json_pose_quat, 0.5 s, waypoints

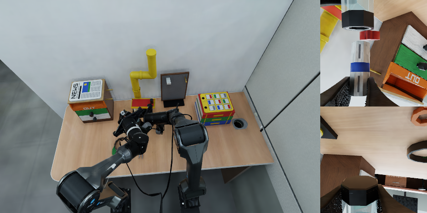R 350 70 95, 26 80 -53, -96 23 -14, 36. L 328 116 201, 84 37 -39, -52 76 -40, 21. Camera -118 -34 916, 55 -2 -83, -7 -100 -2
{"right": {"position": [0.350, 0.070, 0.095], "rotation": [0.414, -0.570, 0.664, 0.250], "gripper": 0.036}, "left": {"position": [0.328, 0.116, 0.201], "rotation": [0.551, -0.349, 0.758, -0.009], "gripper": 0.021}}

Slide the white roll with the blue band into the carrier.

{"right": {"rotation": [0.415, -0.573, 0.661, 0.250], "gripper": 0.000}, "left": {"position": [0.332, 0.110, 0.189], "rotation": [0.549, -0.350, 0.759, -0.011], "gripper": 0.014}}
